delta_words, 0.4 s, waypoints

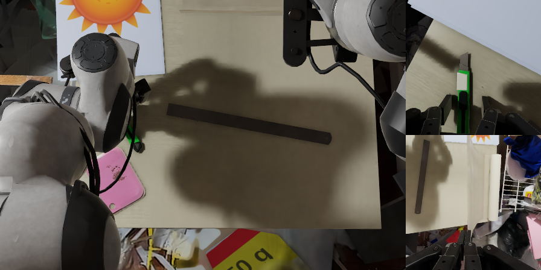R 188 872 382, 1 91 42, 0 -42 91, 3. L -164 1293 349, 0 100 0, 87 0 49, 45. Camera 1309, 0 97 23, 100 0 0

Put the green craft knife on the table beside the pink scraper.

R left 3 tipleft 1 close 3 L right 3 up 12 near 2 tipaway 0 open 1
